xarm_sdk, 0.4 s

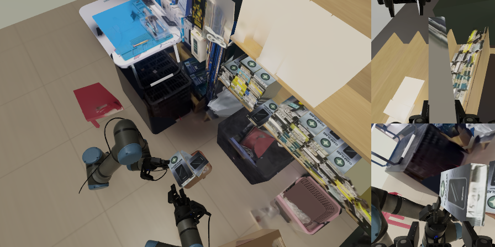R 309 -125 456, 31 83 -47, 41 -56 -72, 54. L 358 33 328, 60 -59 54, 36 -40 -84, 31. Camera 249 -277 1462, 26 36 -90, 82 -57 0
right.set_servo_cartesian([308.5, -124.6, 455.6, -123.0, -30.5, -1.9])
right.set_gripper_position(526)
left.set_servo_cartesian([357.6, 32.6, 327.8, -57.3, -1.6, -135.4])
left.set_gripper_position(299)

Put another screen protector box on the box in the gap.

right.set_servo_cartesian([308.5, -124.6, 455.6, -123.0, -30.6, -1.9])
right.set_gripper_position(531)
left.set_servo_cartesian([341.0, 34.8, 348.9, -46.8, 1.1, -144.7])
left.set_gripper_position(0)
